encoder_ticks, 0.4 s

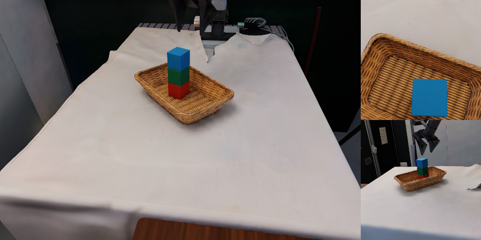R joints -6 111 109 -51 11 16, 469 -72 206, 56 -26 -79, -43 -90 -1, 74. Camera 1209 17 453, -77 -14 -62, -15 99 -3
1977,3313,3283,1473,2174,2227,74

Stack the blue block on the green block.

2000,3200,3173,1467,2198,2249,74
